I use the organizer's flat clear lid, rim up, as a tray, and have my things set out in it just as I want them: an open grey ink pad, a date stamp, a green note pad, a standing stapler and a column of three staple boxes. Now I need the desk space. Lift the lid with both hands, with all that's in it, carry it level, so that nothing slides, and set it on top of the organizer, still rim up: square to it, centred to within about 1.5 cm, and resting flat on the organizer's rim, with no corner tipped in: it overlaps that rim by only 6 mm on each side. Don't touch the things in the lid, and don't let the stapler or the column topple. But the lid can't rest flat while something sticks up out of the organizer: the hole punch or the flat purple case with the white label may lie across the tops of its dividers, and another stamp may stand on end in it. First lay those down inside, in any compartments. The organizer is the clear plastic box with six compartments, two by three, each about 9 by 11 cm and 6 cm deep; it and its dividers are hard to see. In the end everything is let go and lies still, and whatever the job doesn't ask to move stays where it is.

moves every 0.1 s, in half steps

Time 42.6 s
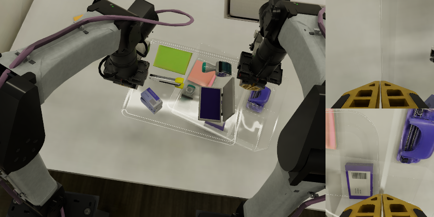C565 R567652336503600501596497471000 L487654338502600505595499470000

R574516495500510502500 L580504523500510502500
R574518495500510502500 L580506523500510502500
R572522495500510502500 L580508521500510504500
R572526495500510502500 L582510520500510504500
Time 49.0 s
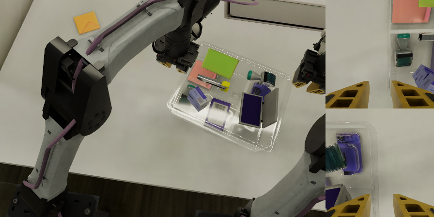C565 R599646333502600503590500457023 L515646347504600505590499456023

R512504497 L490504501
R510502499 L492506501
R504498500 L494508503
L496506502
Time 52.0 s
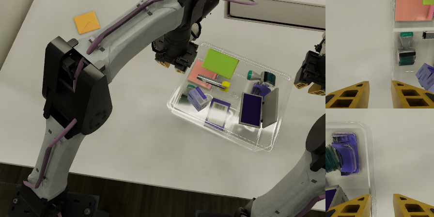C565 R601647333502600502590499457023 L514646347502600505589500455023

done
